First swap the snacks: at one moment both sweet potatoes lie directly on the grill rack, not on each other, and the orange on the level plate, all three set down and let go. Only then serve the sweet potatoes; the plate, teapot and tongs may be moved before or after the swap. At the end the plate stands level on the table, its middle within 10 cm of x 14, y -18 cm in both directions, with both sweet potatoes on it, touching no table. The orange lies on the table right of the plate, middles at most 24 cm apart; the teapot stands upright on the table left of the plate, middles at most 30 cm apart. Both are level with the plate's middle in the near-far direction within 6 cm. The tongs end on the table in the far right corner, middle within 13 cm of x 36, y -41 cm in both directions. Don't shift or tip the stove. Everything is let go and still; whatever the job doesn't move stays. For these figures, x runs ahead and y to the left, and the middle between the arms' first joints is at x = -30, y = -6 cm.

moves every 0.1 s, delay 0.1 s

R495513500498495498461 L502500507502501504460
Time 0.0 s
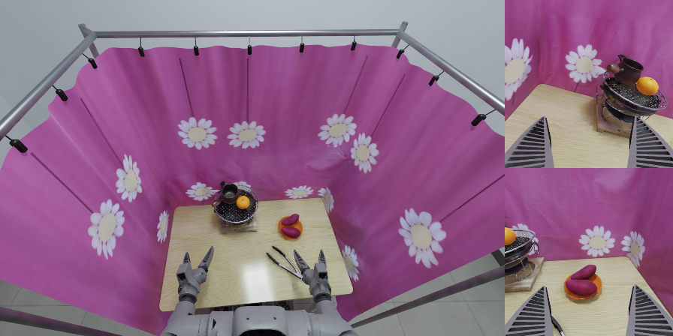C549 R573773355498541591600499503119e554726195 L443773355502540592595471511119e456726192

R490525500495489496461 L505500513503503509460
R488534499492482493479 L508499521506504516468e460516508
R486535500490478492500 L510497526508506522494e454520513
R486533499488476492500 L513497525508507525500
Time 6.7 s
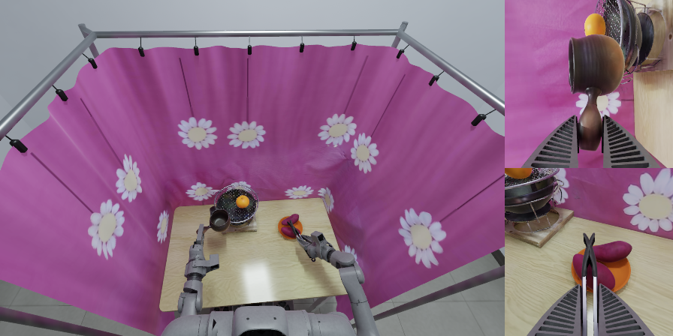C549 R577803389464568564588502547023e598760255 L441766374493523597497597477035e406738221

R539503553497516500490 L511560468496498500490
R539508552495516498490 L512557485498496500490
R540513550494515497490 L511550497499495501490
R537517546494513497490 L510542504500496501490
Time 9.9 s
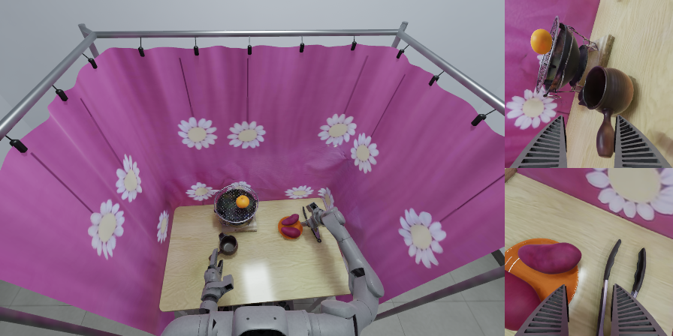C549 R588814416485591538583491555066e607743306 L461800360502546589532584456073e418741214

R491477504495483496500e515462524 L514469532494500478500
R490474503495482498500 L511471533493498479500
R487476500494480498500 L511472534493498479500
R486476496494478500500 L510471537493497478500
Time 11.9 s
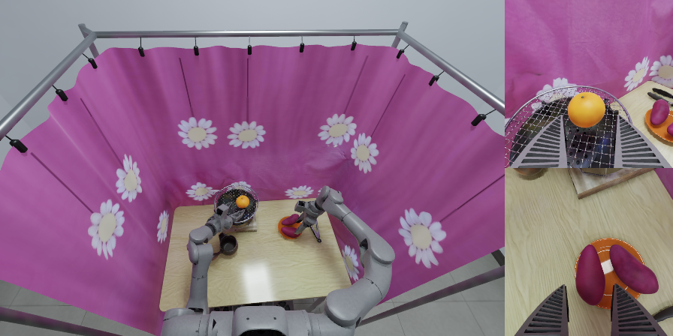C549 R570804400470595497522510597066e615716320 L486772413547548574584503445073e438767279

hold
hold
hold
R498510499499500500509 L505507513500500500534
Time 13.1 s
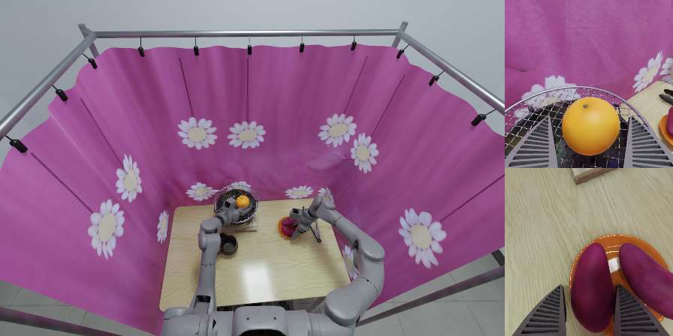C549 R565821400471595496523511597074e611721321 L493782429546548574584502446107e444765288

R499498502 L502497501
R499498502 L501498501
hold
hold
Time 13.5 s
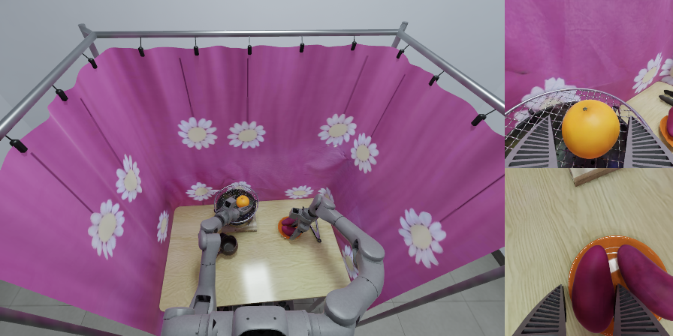C549 R565821400470595497523510597074e611721321 L493781429547548574584503446107e444765288

hold
hold
hold
R500500500500500500460 L500500500500500500460
R500500500500500500460 L500500500500500500460
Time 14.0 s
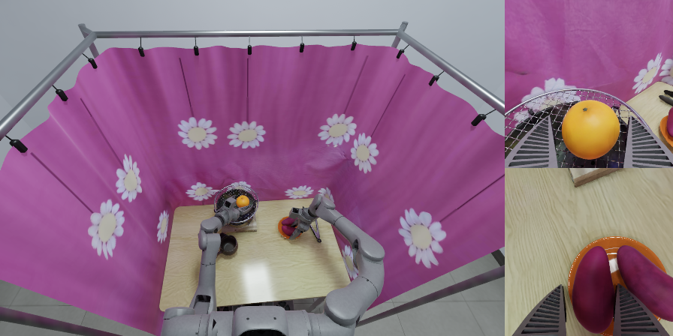C549 R564821400470595497523510597058e611721321 L493781429547548574584503446091e444765288

R500500500500500500460 L500499500500500500460
R500500500500500500460 L500499500500500500460
R500499500500500500460 L500499499500500500460
R500498500e501493503 L500499499500500500460
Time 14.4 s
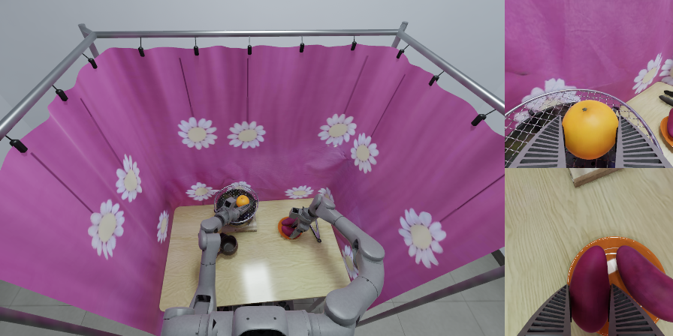C549 R564821400470595497523510597057e611720322 L493781429547548574584503446077e444765289

R500487500e505487503 L500487499
R500475502 L500476499
R494460503501501504490 L485466496501499500490
R487451502502501507490 L472462491501498500490
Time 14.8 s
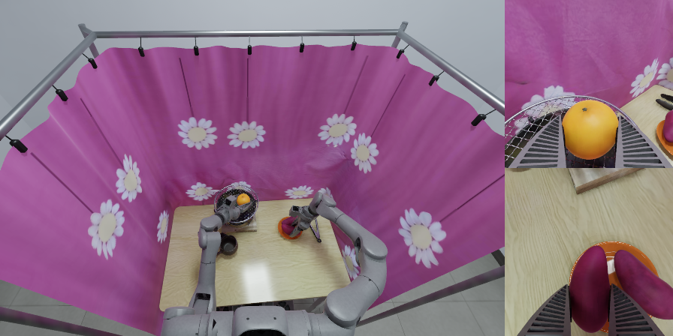C549 R563812400468595497522510597057e613716322 L494773428548547574583502445077e442764290

R473448506503502508490 L451479483501496500490
R461452507504502509490 L439496478501495500490
R453457508504501509490 L437511472500494500490
R452461507504501508490 L440512471500494500490e486506458
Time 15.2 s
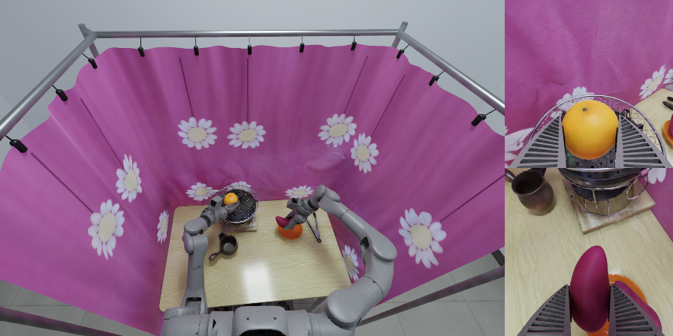C549 R551794403458591502522508597057e615712322 L474767422543545578587503450077e435765285

R447464508503501507490 L444513471499494501490
R445467508503500505490 L447512473498494501490
R442470509503500503490 L457510477498496501490
R440471508 L464509481499497501490
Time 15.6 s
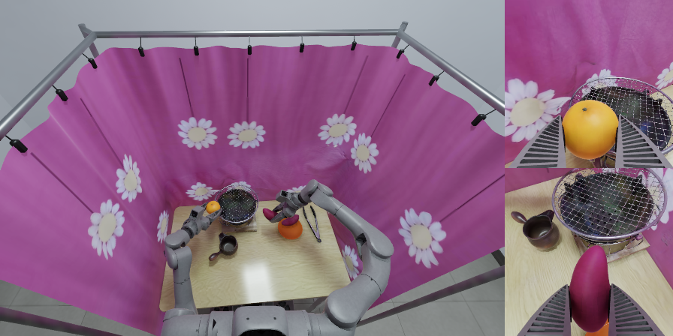C549 R527778407450586508523505597057e608709329 L449772411536547581591502459077e430766270

R439475508501498499490 L477506487
R439477509501497497490 L485505491e488496486
R439480509500498496490 L494502495e488496492
R441484509500498495490 L494502498
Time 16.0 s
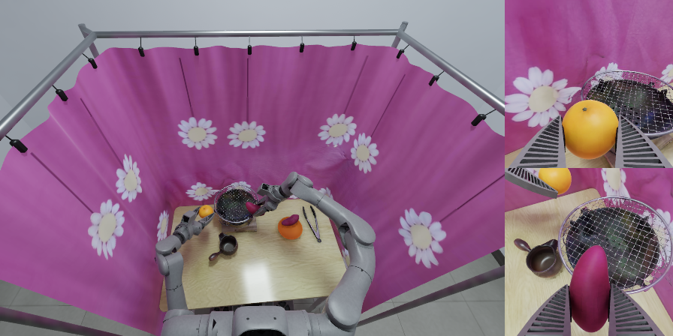C549 R504769410452588507521504598057e592706339 L443773407535547581591503459077e427765265

R444491509500498494490 L497501499
R447497508499498494490 L498501499
R465514504499498496490
R481528501500498497490 L498500499
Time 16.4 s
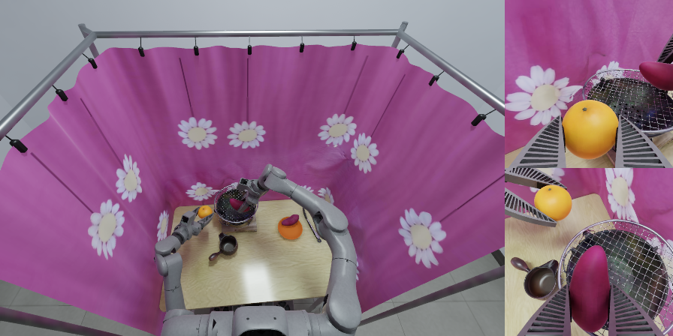C549 R485768413458591506519503598057e572702346 L443774407535547581591503459077e426765264

R495531500
R498527498
R501516499 Le495498498
R501509498 Le495498499
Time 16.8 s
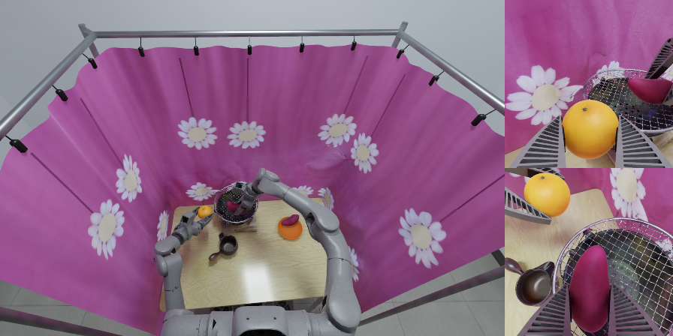C549 R483777413460591505519502598057e568704346 L443773407535547581591503459077e426765264

R501504499 L499502500
R501504499 L500501500
R502504499
R502504499
R501503500
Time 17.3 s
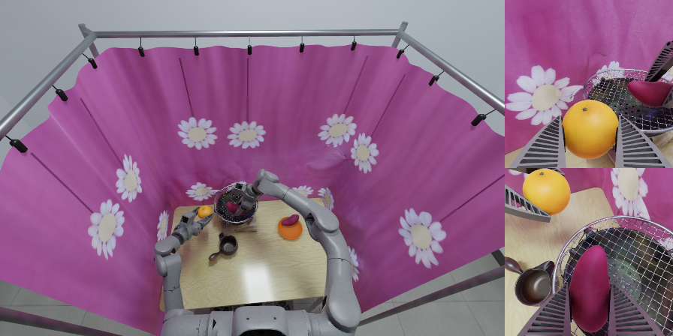C549 R483777413460591505518502598057e568705346 L443773407534547581591503459077e425765264

R501502500
hold
hold
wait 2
R500500500500500500514
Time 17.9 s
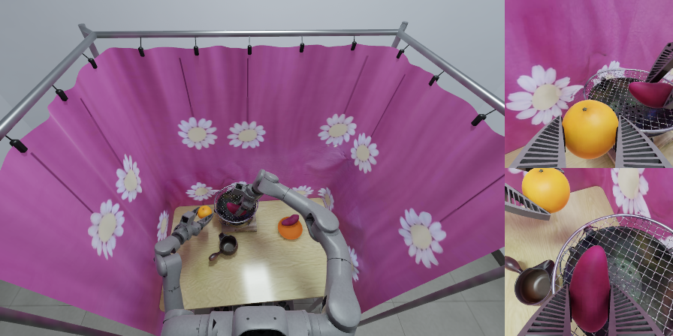C549 R483778413460591505519503598057e568705346 L443773407534547581591503460077e425765264

R500499500500500500514
R505485499500500500513
R509471499
R530472500501495498500
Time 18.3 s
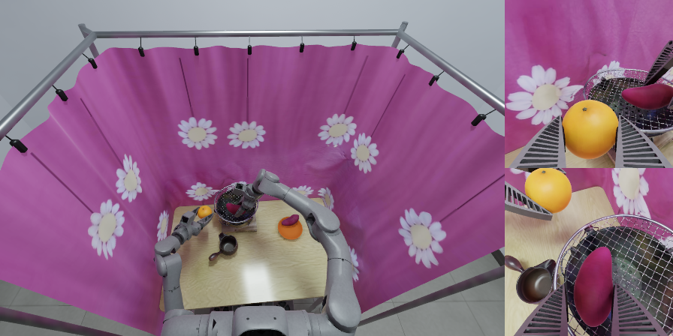C549 R485776413460592505518502598068e570704346 L443773407534547581591503459077e425765264

R548480501501491497500
R561498505502489496500
R563511507503488496500
R562519505503487496500
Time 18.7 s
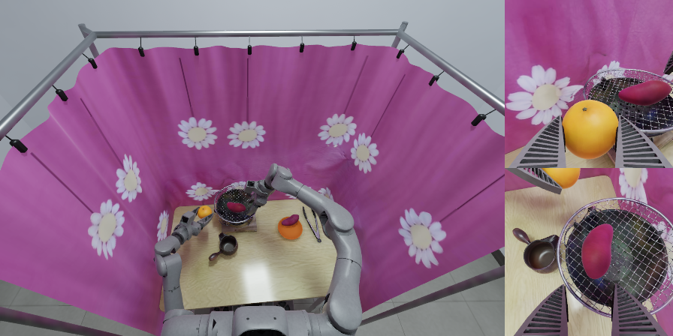C549 R506774413465594501503500600068e584699344 L443773407534547581591503459077e425765264

R561519504504487496500
R560521504505487496500e533498486
R559523504505487496500e531498485
R558519507506487497500
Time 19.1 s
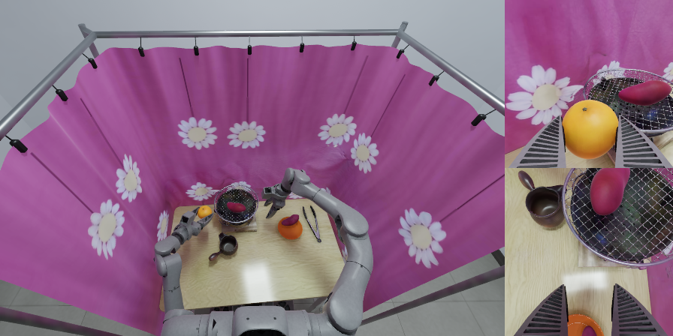C549 R530784414471596500483495598068e597701338 L443773407534547581591503459077e425765264

R559519508507488497500
R560524505506489497500
R560528504506490498500
R557528504506492498500
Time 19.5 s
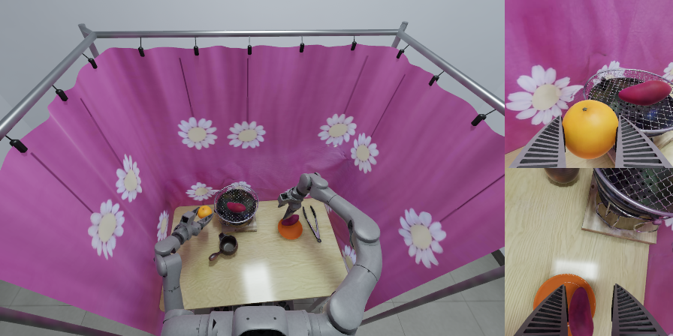C549 R553793418475597505466486593068e606703332 L443773407534547581591503459077e425765264

R555528504505494498500
R538525503503496499500
R522523502502498500500
R508513501
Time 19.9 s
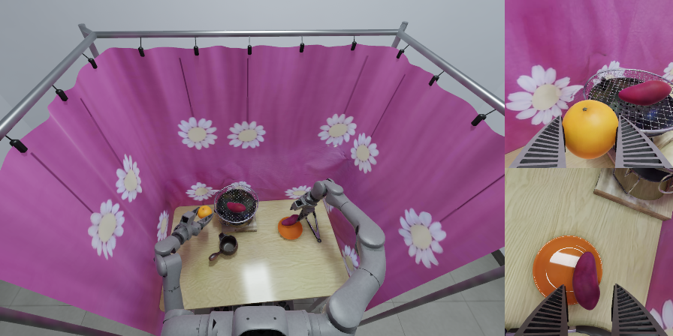C549 R568802419476597509460482590068e610707329 L443773407534547581591503459077e425765264

R502505499
hold
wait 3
R494521502500498499508
R489541504500497499508
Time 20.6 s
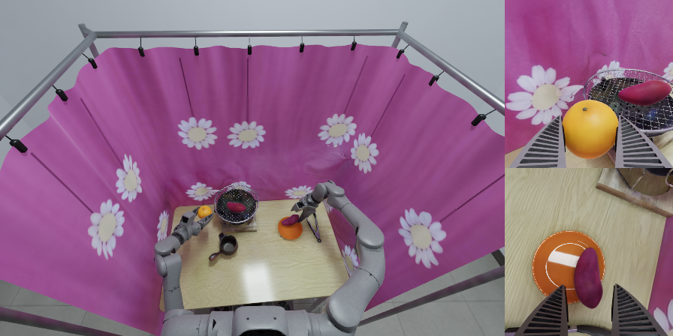C549 R569806420476597510459481589071e608710329 L443773407534547581591503459077e425765264

R487544501
R489536500
R493519499
R496507498
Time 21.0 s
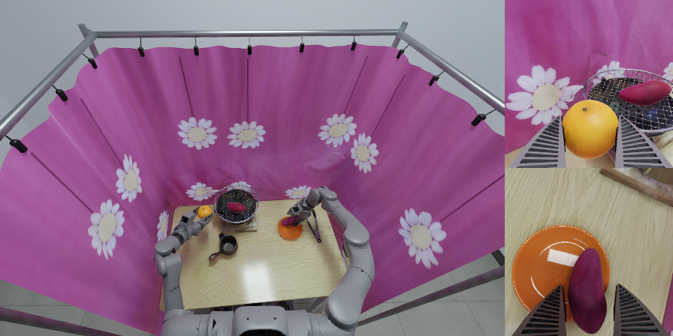C549 R566820421476597509458482589074e602715331 L443773407534547581591503459077e425765264

hold
hold
hold
R500500500500500500460
R500500500500500500460
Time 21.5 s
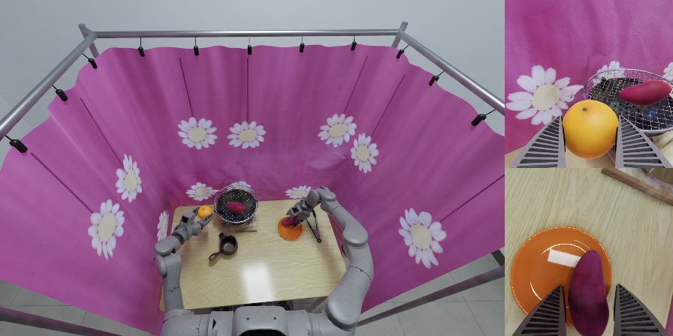C549 R565820421476597509457482589057e601716331 L443773407534547581591503459077e425765264

R500500500500500500460
R500499500500500500460
R500499500500500500460
R500498500500500500460
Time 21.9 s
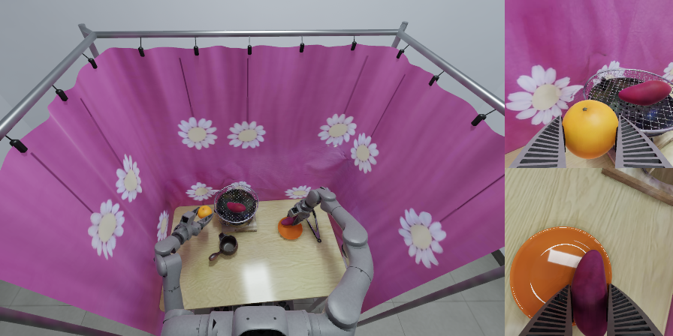C549 R565820421476597509457481588052e602716331 L443773407534547581591503459077e425765264

R501486501
R501474501
R494454505501501502490
R485440508501501504490
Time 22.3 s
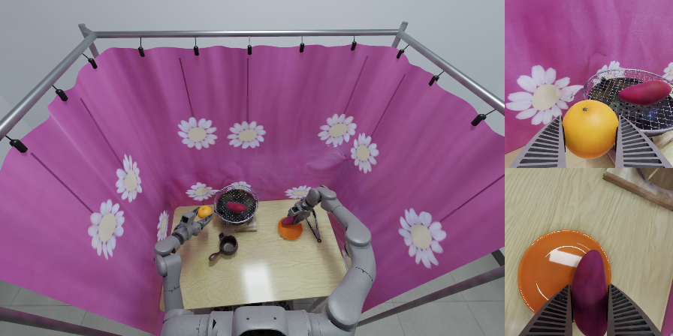C549 R564813419476597508457482588052e604712331 L443773407534547581591503459077e425765264

R469437514502502504490
R458441516502502504490
R448446516502502505490
R444449516503503505490
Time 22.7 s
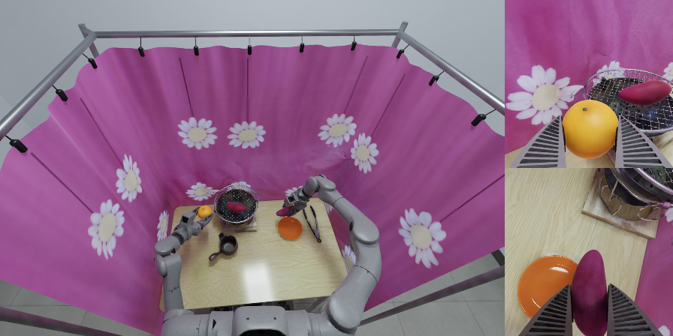C549 R550791424471595510460479589052e604704334 L443773407534547581591503459077e425765264

R441455515503503504490
R439458515504503503490
R435462514504503502490
R432465513505503502490
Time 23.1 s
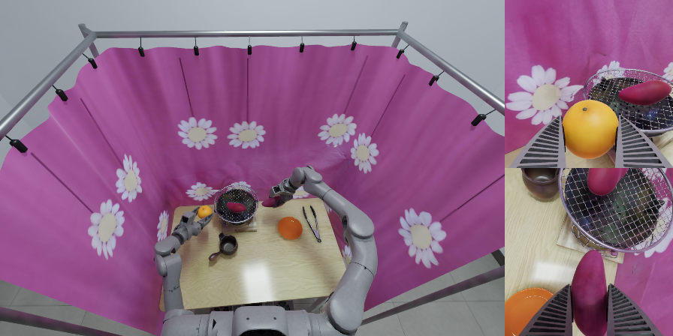C549 R527776429468594516466473590052e596699339 L443773407534547581591503459077e425765264

R430471513505503502490
R429476512505503501490
R429484510505503500490
R429489509505502500490
